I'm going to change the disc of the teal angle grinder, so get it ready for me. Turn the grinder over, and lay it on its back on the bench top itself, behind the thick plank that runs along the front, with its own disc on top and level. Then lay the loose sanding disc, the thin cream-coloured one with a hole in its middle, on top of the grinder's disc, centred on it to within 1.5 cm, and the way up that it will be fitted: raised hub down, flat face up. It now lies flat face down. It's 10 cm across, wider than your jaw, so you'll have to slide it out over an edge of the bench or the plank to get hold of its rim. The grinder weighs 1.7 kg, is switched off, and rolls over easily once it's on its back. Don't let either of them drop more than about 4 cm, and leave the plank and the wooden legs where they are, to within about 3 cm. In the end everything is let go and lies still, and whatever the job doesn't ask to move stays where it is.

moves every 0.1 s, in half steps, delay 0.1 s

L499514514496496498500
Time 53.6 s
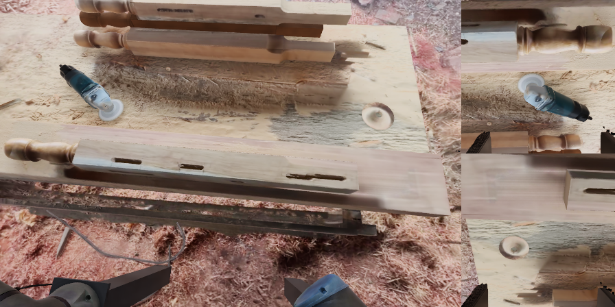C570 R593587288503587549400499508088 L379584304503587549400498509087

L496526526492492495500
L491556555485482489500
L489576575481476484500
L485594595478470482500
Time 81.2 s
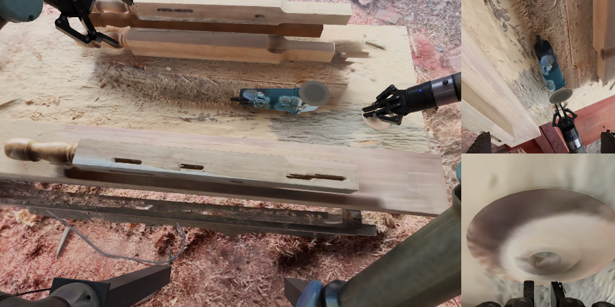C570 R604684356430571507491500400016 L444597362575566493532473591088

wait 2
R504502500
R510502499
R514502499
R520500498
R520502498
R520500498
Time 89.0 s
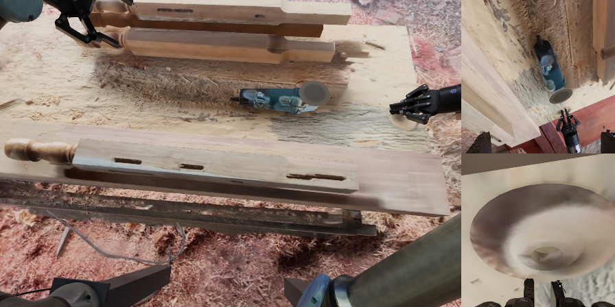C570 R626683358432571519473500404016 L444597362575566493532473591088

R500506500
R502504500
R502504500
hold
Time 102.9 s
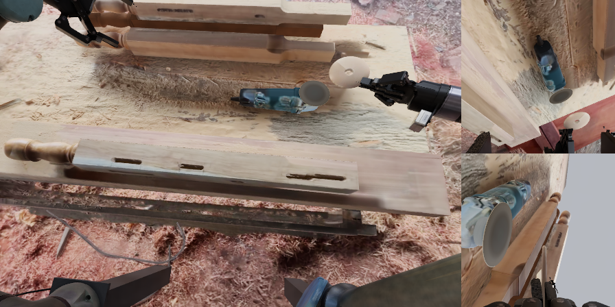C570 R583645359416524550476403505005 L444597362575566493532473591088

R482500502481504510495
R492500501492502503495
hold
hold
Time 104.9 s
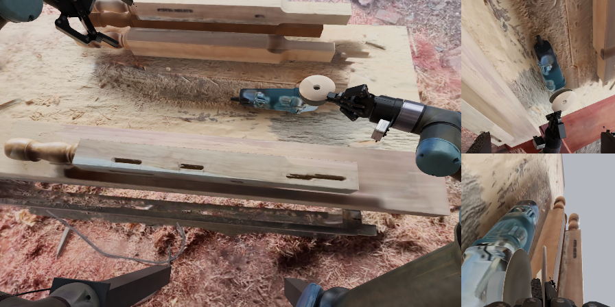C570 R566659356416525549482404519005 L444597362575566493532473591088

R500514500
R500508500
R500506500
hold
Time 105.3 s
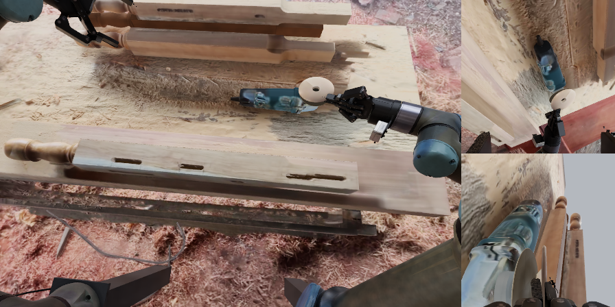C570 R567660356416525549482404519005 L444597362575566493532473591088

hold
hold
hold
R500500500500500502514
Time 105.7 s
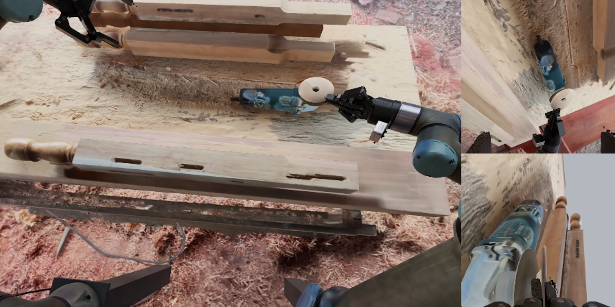C570 R567661356416525549482404520005 L444597362575566493532473591088

R500498500502500502508
R500498500500500500508
hold
R505498494
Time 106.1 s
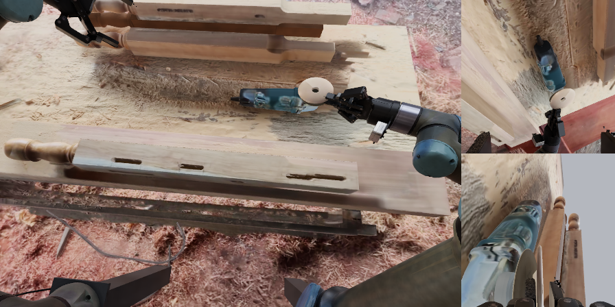C570 R566661356416525549483403519013 L444597362575566493532473591088

R505496490
R514496483
R518498480
R525498474
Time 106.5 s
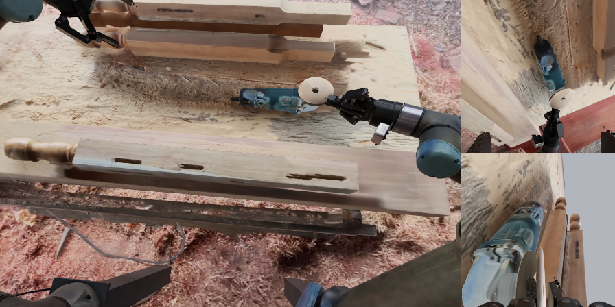C570 R568660354416525548483403520012 L444597362575566493532473591088

R525498474
R531484469502500500540
R537470465502500500540
R544440484502500500540
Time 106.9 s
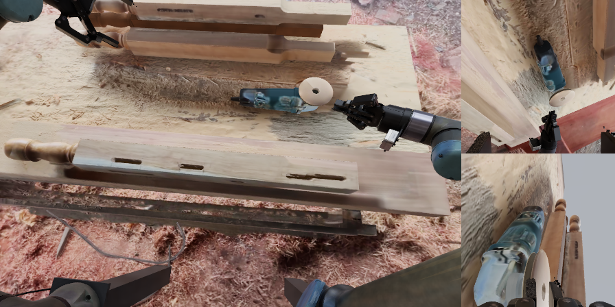C570 R573659349416524548483403519019 L444597362575566493532473591088

R546420504500500500540
R544408520500500500540
R542412518500500500539
R533434515500500498528
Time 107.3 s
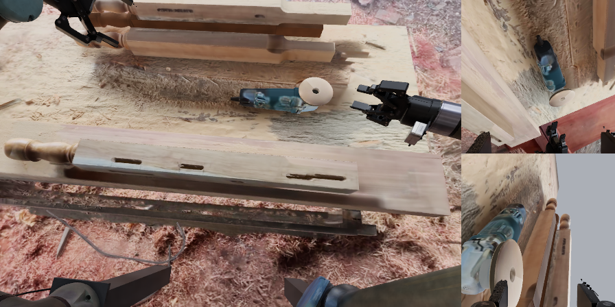C570 R581644350416524548484403519071 L444597362575566493532473591088

R523452510500500498516
R510478503
R506488501
hold
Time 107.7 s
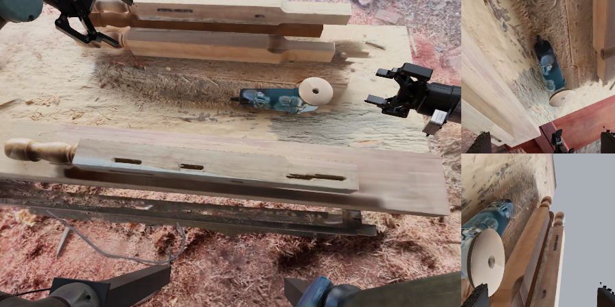C570 R584638351416525548483403519087 L444597362575566493532473591088

hold
hold
hold
hold
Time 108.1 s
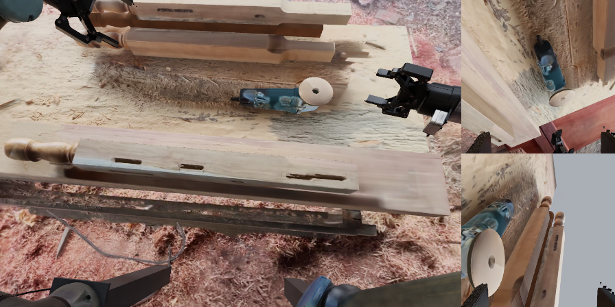C570 R584638351416525548483403519087 L444597362575566493532473591088

hold
hold
hold
hold
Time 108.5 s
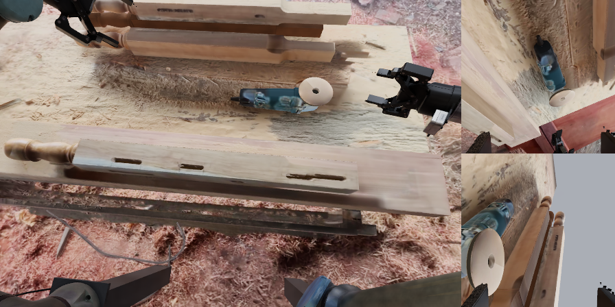C570 R584638351416525548483403519087 L444597362575566493532473591088

hold
hold
hold
hold
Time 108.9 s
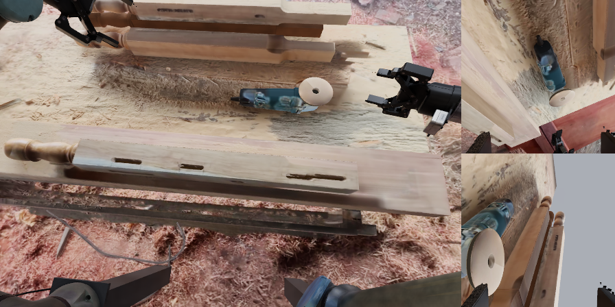C570 R585638351416525548483403519087 L444597362575566493532473591088

done
